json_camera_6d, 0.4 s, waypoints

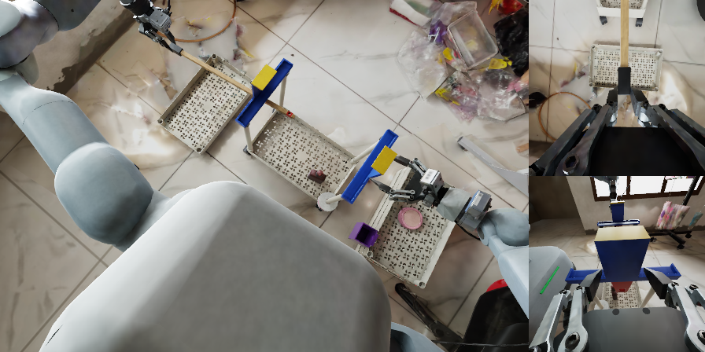R 304 -21 789, -73 -47 50, 59 -79 12, 76. L -290 -407 951, 30 34 89, -53 84 -14, 20. Camera 1181, 0 -16 -99
{"right": {"position": [0.304, -0.021, 0.789], "rotation": [-0.336, -0.386, -0.859, 0.595, -0.794, 0.125], "gripper": 0.076}, "left": {"position": [-0.290, -0.407, 0.951], "rotation": [0.792, 0.432, -0.431, -0.531, 0.837, -0.136], "gripper": 0.020}}

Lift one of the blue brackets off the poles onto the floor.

{"right": {"position": [0.302, -0.022, 0.790], "rotation": [-0.333, -0.385, -0.861, 0.595, -0.794, 0.125], "gripper": 0.028}, "left": {"position": [-0.290, -0.408, 0.951], "rotation": [0.792, 0.432, -0.431, -0.530, 0.837, -0.137], "gripper": 0.013}}
